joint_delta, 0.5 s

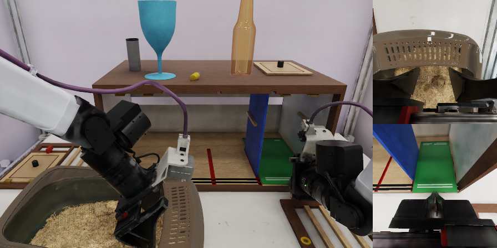R joints 15 101 19 64 12 4, 378 -246 45, 96 2 -30, 2 -100 0, 0. L joints -35 89 47 -25 32 44, 216 73 55, -2 -63 -78, -100 -4 5, 86. Camera -145 6 425, 92 2 -40, 2 -100 0

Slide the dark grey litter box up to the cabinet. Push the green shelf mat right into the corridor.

R501500499492500501500 L394602618605456383501
